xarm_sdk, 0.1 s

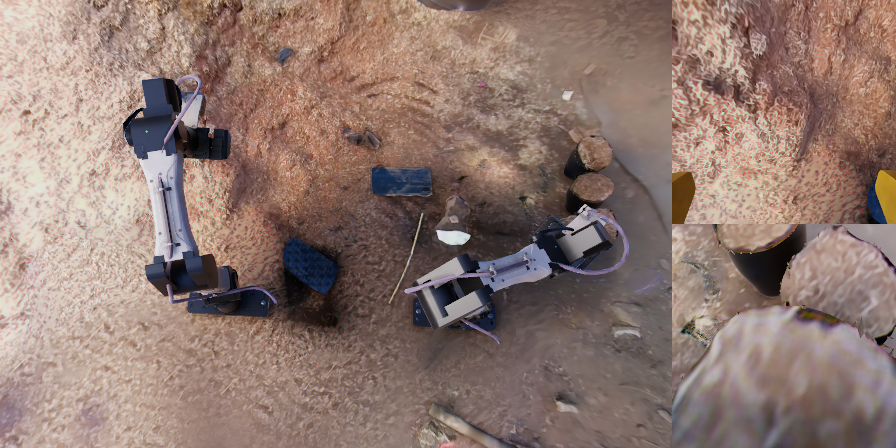R 170 -523 143, 53 -47 -70, -65 -76 2, 78. L 274 325 308, 46 -2 -89, -1 -100 1, 94. Camera -260 -5 1227, 37 2 -93, 6 -100 0
right.set_servo_cartesian([170.1, -523.1, 142.9, 178.6, -45.3, -39.4])
right.set_gripper_position(702)
left.set_servo_cartesian([274.1, 324.8, 307.9, 179.3, -27.3, -0.4])
left.set_gripper_position(850)

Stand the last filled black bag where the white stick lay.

right.set_servo_cartesian([119.4, -546.3, 122.3, 178.6, -43.3, -39.2])
right.set_gripper_position(642)
left.set_servo_cartesian([274.1, 324.8, 308.0, 179.3, -27.4, -0.3])
